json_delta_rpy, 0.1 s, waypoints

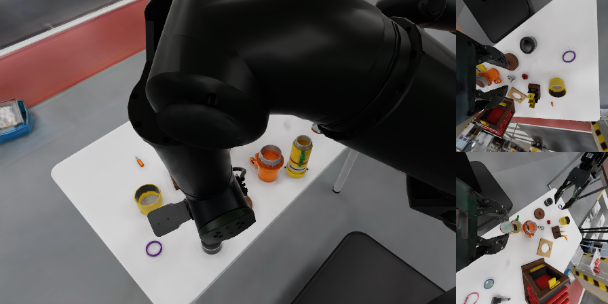R 322 -48 180, 27 45 -85, 79 -61 -8, 40. L 394 262 128, 44 -37 -82, 81 -22 54, 50. Camera 73 535 789, 45 -44 -77, -70 -71 0

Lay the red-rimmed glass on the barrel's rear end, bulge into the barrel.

{"right": {"position": {"x": -8.3, "y": 2.2, "z": -3.4}, "rotation": {"roll": -4.2, "pitch": -2.7, "yaw": 0.7}, "grip": 0.00}, "left": {"position": {"x": 9.4, "y": 25.3, "z": -9.4}, "rotation": {"roll": 4.4, "pitch": 1.9, "yaw": -0.6}}}
